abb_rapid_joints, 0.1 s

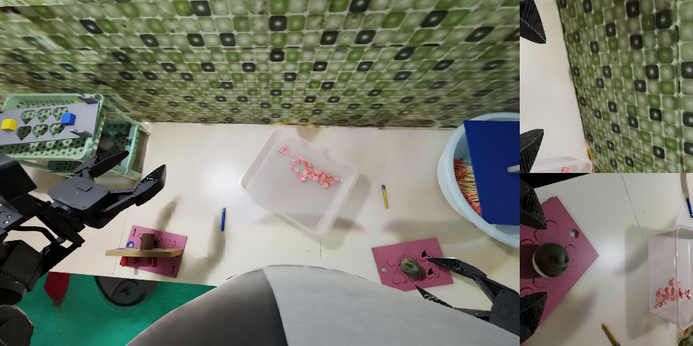R joints 76 -34 -28 -102 -9 -34 49, 49 -338 41, 37 64 -67, 86 -50 0, 71. L joints 56 7 48 -161 29 48 -34, 273 318 222, 79 -27 -55, -30 -95 3, 92. Camera 144 44 607, 26 8 -96, 6 -100 -6
T_ROB_R: MoveAbsJ [76.3,-33.8,-28.1,-102.0,-8.7,-34.3,49.1], vmax, fine, tool0;
T_ROB_R: g_MoveTo 70.8;
T_ROB_L: MoveAbsJ [56.3,6.7,48.2,-161.4,28.7,47.8,-34.0], vmax, fine, tool0;
T_ROB_L: g_MoveTo 92.4;

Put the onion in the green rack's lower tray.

T_ROB_R: MoveAbsJ [75.5,-33.6,-27.1,-102.4,-7.9,-33.6,48.5], vmax, fine, tool0;
T_ROB_R: g_MoveTo 69.9;
